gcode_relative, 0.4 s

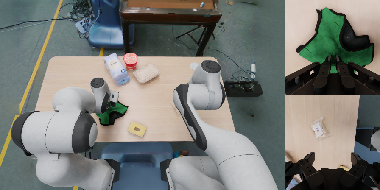R 335 -254 301, 0 -1 -100, -100 -2 0, 85. L 406 217 64, 1 1 -100, -98 20 -1, 10. Camera -1 7 1105, 42 -2 -91, -1 -100 2

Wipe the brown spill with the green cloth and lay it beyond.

T2 G91 G1 X37.4 Y37.7 Z5.1 A0.0 B0.0 C0.0 S0.0
